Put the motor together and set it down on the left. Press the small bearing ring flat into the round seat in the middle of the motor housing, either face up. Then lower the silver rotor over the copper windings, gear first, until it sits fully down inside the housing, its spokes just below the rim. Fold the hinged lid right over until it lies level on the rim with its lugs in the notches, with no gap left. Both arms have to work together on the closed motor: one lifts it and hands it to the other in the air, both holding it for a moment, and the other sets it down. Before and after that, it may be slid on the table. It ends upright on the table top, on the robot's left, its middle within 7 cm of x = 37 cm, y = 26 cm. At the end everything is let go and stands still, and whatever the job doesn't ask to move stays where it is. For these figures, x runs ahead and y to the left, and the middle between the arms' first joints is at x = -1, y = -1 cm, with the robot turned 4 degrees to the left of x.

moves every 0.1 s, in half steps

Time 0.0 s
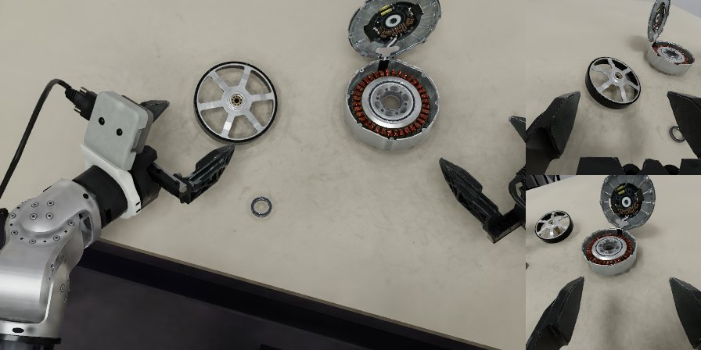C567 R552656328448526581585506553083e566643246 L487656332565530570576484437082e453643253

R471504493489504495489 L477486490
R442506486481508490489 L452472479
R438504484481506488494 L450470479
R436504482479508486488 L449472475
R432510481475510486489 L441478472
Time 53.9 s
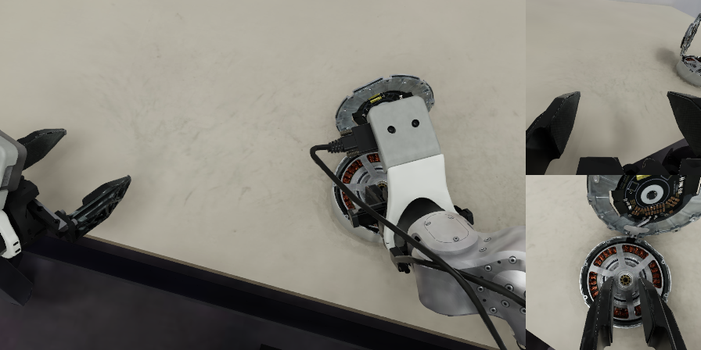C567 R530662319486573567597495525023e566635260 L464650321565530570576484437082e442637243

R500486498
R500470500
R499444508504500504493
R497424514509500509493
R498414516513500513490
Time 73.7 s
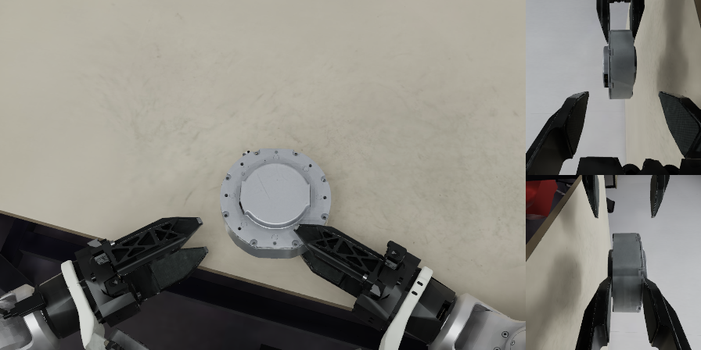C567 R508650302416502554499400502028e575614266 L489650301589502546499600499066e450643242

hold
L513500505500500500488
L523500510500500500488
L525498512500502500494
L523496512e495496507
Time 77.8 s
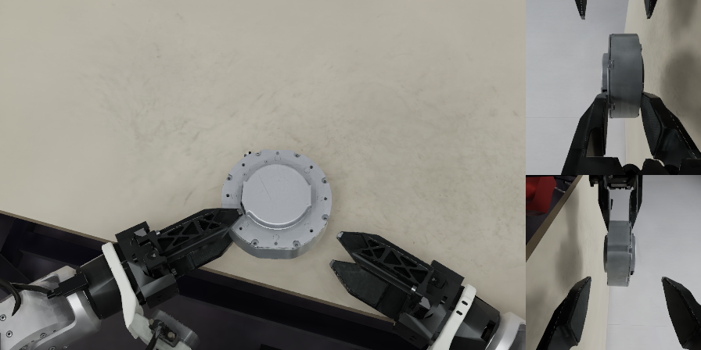C567 R518648298416501555499400500070e580611261 L496650305588502547498600498028e452644243

R552504457498498500506 L442508508500468500490
R531504469 L423510514502456500490
R512506481 L418506520504454502490
R501506490 L417510518502454504490
R503506494 L417514514500454504490
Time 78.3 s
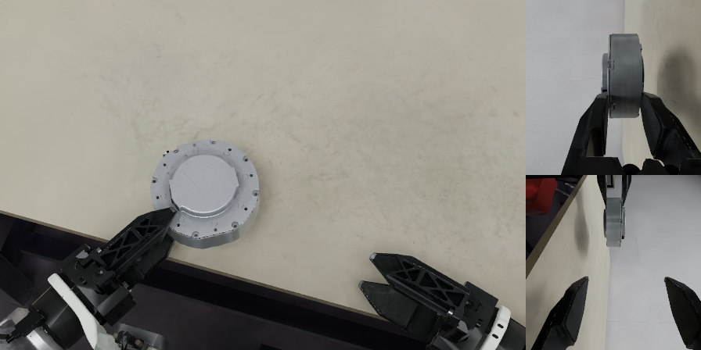C567 R523648294416500554500400500074e583609257 L481653307570502572500600497028e453644233

R503506494 L415512514502454504490
R503506494 L415512512501454506490e505496467
R502504496 L417516510501454506490e507496471
L420518508500456504490
L446510507502470502490
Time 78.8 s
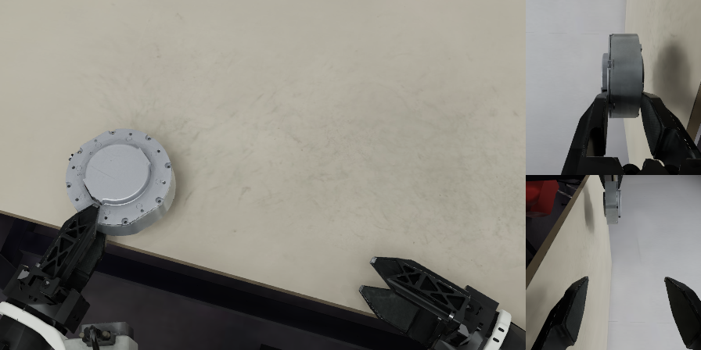C567 R523649293416501554500400501074e583609257 L464655309542501591501600499028e456644227

L454518502499480506490
L460526500496488504490
L460528498496488504490
L470522499497492506490
L478516498499494506490
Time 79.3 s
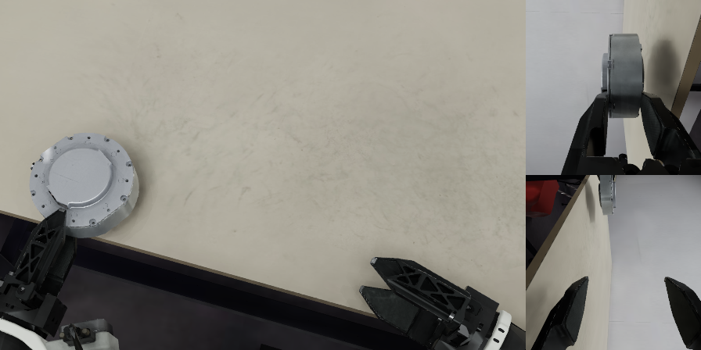C567 R523649293416501554500400501074e583609257 L457659309534501594501600498028e456644227

L480514498499494506490
L478516500498494504490
L478514500498494504490
L482514500499496506490
L482514498499496506490
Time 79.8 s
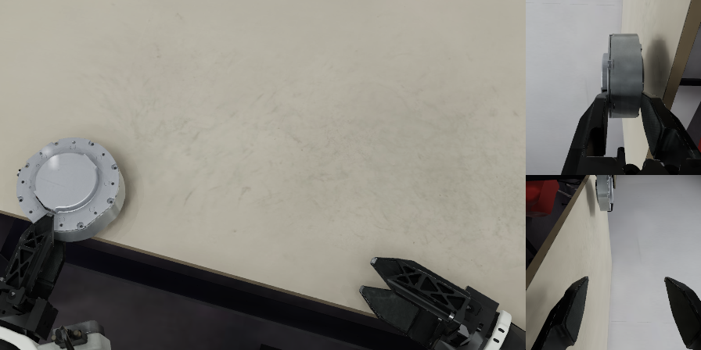C567 R523649293416501554500400501074e583609257 L454661309530501595502600498028e455644227

L482514500499496506490
L486510499499496506490
L490506501
L494504501
L496504500
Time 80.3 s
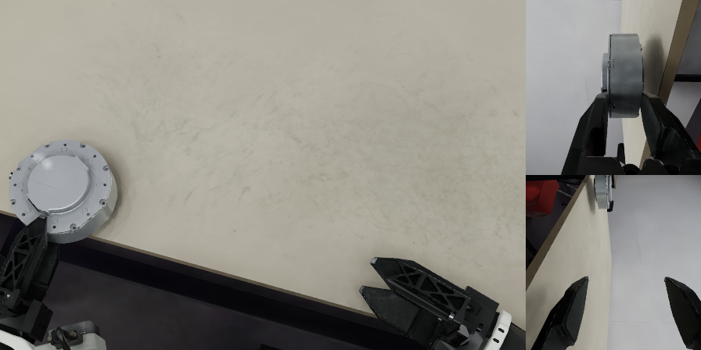C567 R523649293416501554500400501074e583609257 L452662309528501596501600498028e455644228

L496504500
L496504500
hold
hold
hold
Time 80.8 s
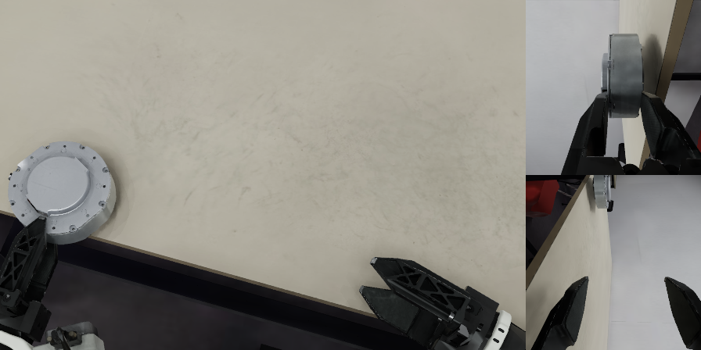C567 R523649293416501554500400501074e583609257 L451663309528502596499600498028e455644228

hold
hold
L500508502
L500518504
L502522502
L504520500
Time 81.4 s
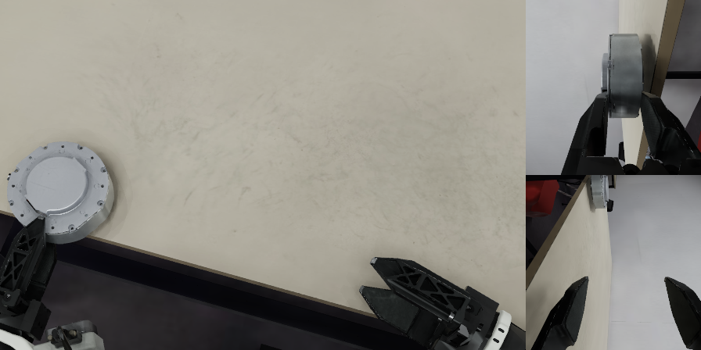C567 R523649293416501554500400501074e583609257 L451665309527502596499600498028e454644229

L506516497
L506514499
L504510500
L504508500
L506508497498502500525
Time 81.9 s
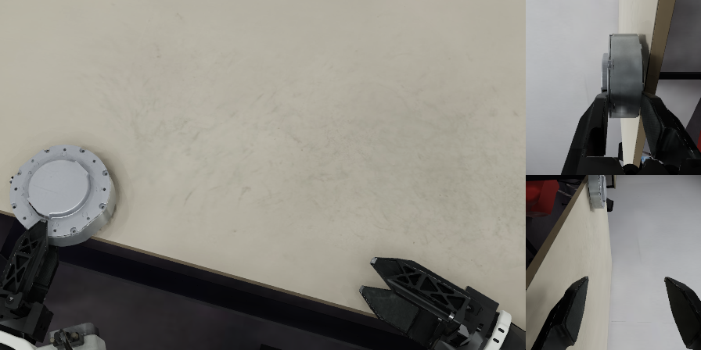C567 R523649293416501554500400501074e583609257 L451666309527500596499600500029e454644230

L506506499498502498525
L506510497494502501520
L504520496490502501500
L503518494492502501500
L504514496494500499500
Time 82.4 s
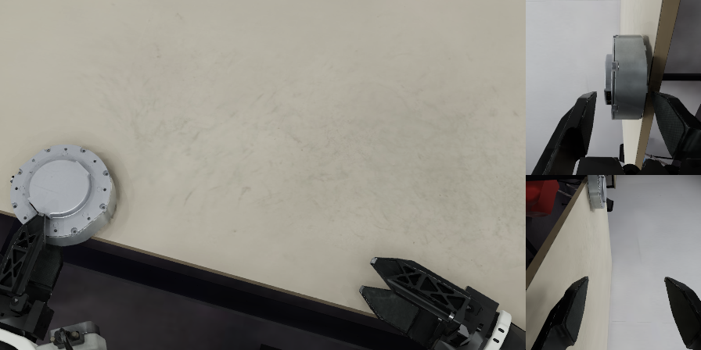C567 R523649293416501554500400501074e583609257 L451666310528500596499600500051e454644230

L502508496
L497504486
L491498475
L491494469
L487490469
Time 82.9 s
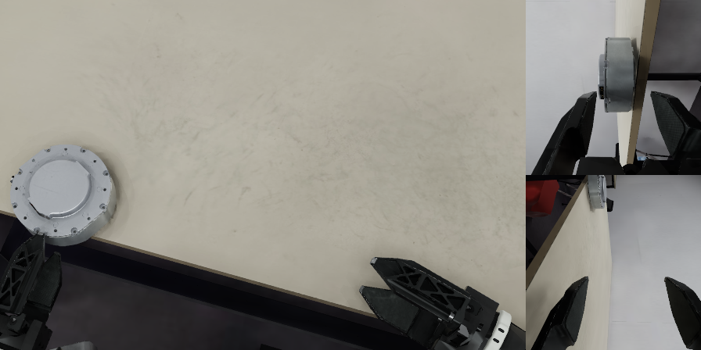C567 R523649293416501554500400501074e583609257 L451667305528503596499600497051e454644227

L490490483504500500460
L493492493504500500460
L494494499502498500471
L494496499502498500490
L496496500
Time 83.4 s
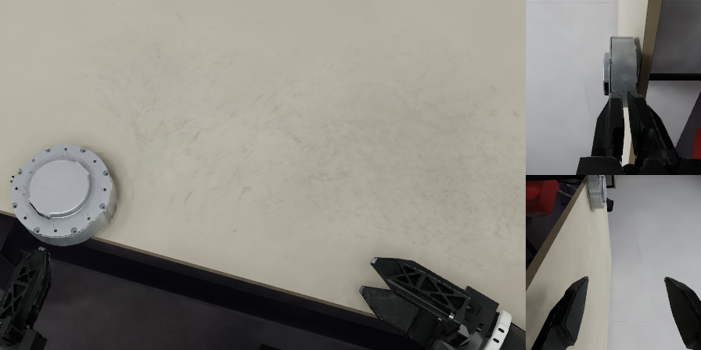C567 R523649293416501554500400501074e583609257 L450666303529502596499600498006e454643226

L496498500
L496498498
hold
L501500512
L507500525
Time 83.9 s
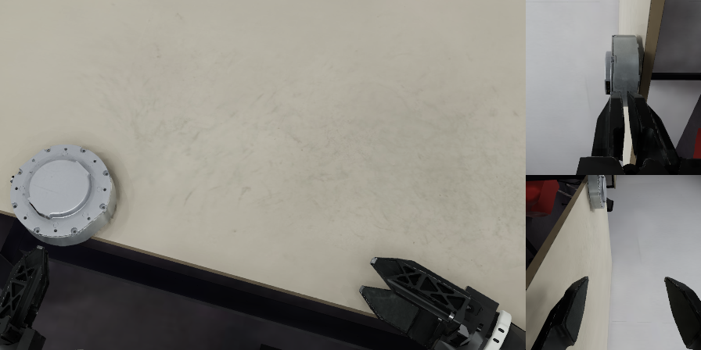C567 R523649293416501554500400501074e583609257 L450666304528501596499600499006e454643227

L512502539
L515502547
L519504552
L521504552
L515506533
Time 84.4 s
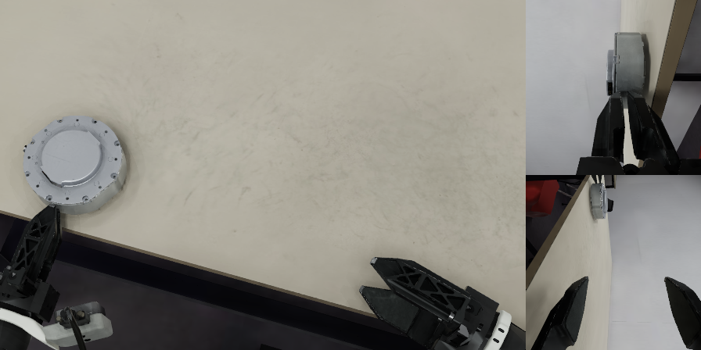C567 R523649293416501554500400501074e583609257 L452665315527500596500600500006e455645234

L515506529
L517508530
L519504534
L514504523
L514506519
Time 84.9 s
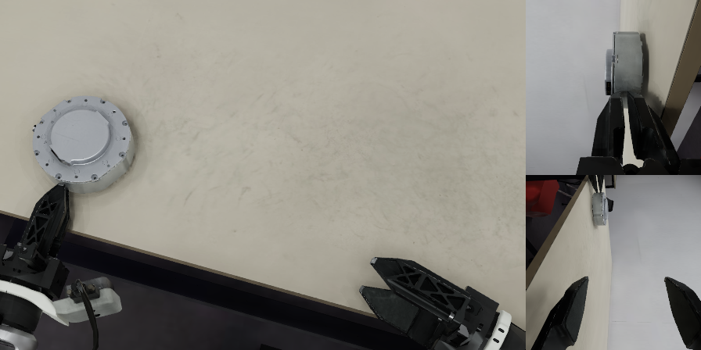C567 R523649293416501554500400501074e583609257 L453666320527500596500600500006e455646238

L514504519
L514502521
L514502521
L516502521
L514500521
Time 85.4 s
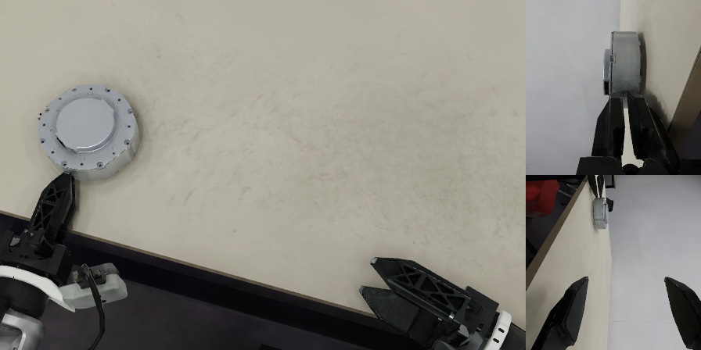C567 R523649293416501554500400501074e583609257 L454666323526501596501600499006e455646241

L514500517
L513500511
L511500507
L511500507
L511500507
L511500505
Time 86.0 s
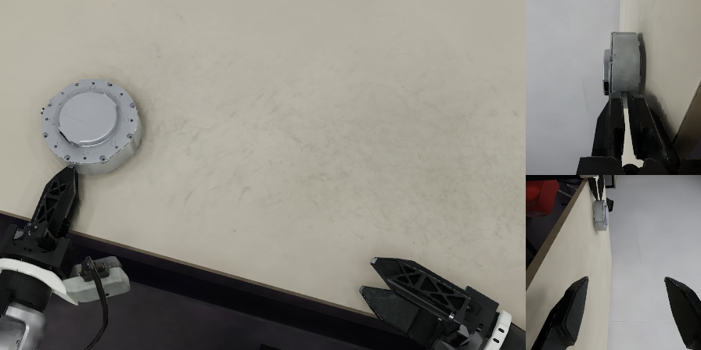C567 R523649293416501554500400501074e583609257 L455666325527501596500600499006e456646242

L508500503
L506500501
L504500502
hold
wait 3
L494494482
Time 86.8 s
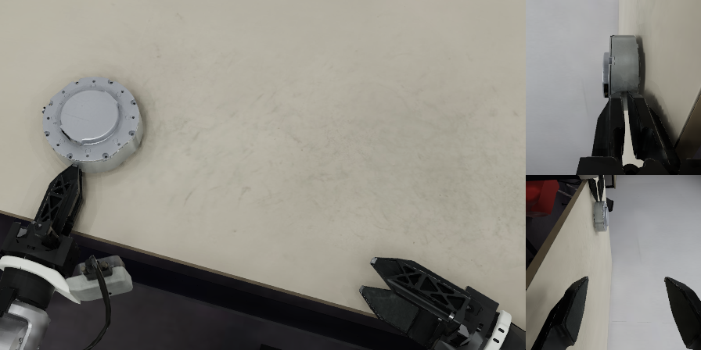C567 R523649293416501554500400501074e583609257 L456666325528501596499600499006e456646242

L491490465
L486466459500500500522
L483444466502498498522
L485420471504498498540
L485404473506496495534
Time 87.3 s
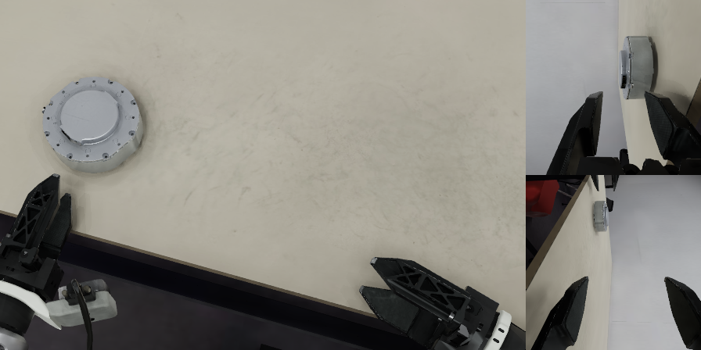C567 R523649293416501554500400501074e583609257 L454658317529504596498600496047e455646234

L488428483506496495520
L491458491506498497505
L491486495
L491494495
L491496495
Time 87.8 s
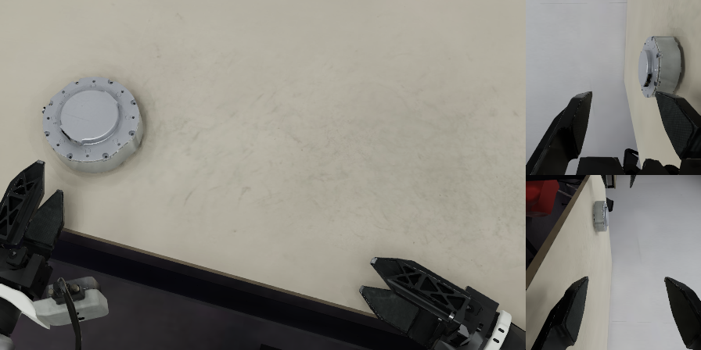C567 R523649293416501554500400501074e583609257 L454651316529502596498600498060e456645231

L492496497
L492498497
L496498498
hold
hold
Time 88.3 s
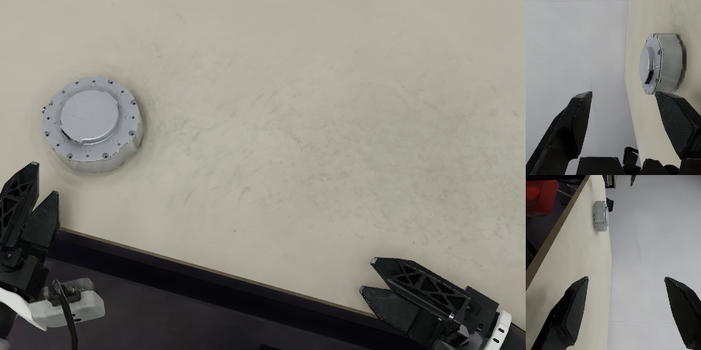C567 R523649293416501554500400501074e583609257 L453651315529501596499600499060e456645231

hold
hold
hold
hold
hold
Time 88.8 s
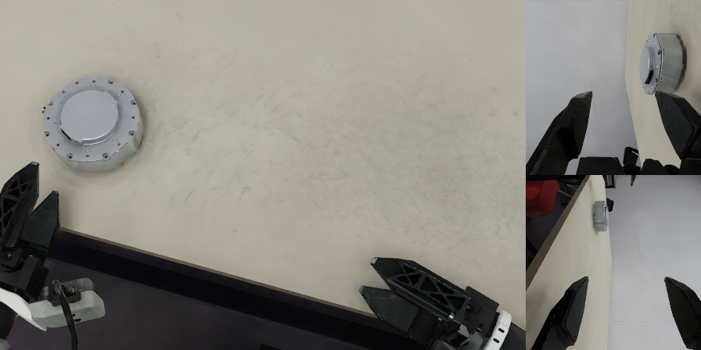C567 R523649293416501554500400501074e583609257 L453651315529501596499600499060e456645231

hold
hold
hold
hold
hold
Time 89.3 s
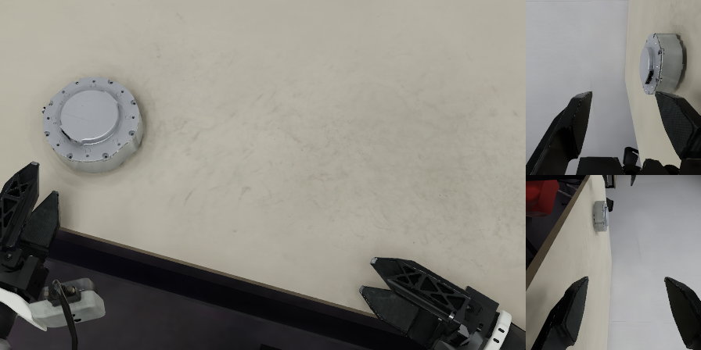C567 R523649293416501554500400501074e583609257 L453651315529501596499600499060e456645230

done
